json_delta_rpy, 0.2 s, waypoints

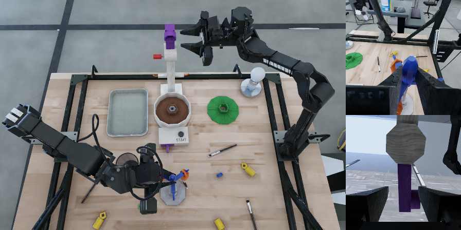R 292 -28 369, -3 100 0, -100 -3 -8, 48. L -162 13 292, 4 -89 -45, -100 -5 -1, 18. Camera -294 4 1020, 42 1 -91, 0 -100 -1

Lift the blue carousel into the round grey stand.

{"right": {"position": {"x": 0.7, "y": -0.1, "z": -0.5}, "rotation": {"roll": 0.0, "pitch": 0.0, "yaw": -0.1}, "grip": 0.61}, "left": {"position": {"x": 0.2, "y": 0.2, "z": -8.6}, "rotation": {"roll": 0.5, "pitch": -0.1, "yaw": 0.0}, "grip": 0.00}}
